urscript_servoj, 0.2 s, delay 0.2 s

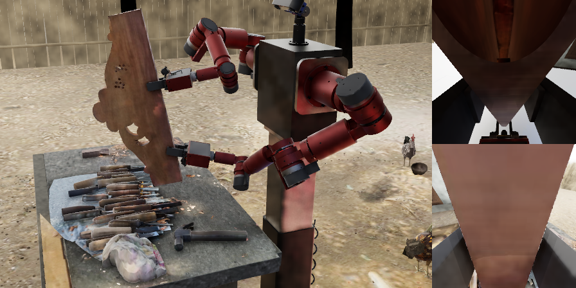R joints 8 111 144 78 39 -99 -49, 514 -118 455, 93 -32 -20, -33 -94 -2, 32. L joints 40 120 44 -30 33 71 43, 458 -94 214, 93 -33 18, 33 94 2, 32. Camera 910 1612 876, -33 -88 -34, -94 35 0
servoj([0.1441, 1.9422, 2.5139, 1.3680, 0.6886, -1.7301, -0.8620]) # right
rq_move(149) # right
servoj([0.6928, 2.0949, 0.7600, -0.5274, 0.5839, 1.2363, 0.7533]) # left
rq_move(149) # left

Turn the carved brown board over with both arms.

servoj([0.1643, 1.8552, 2.4577, 1.5691, 0.5840, -1.7672, -0.5868]) # right
rq_move(255) # right
servoj([0.6740, 2.0428, 0.7794, -0.5534, 0.6083, 1.2784, 0.8960]) # left
rq_move(255) # left
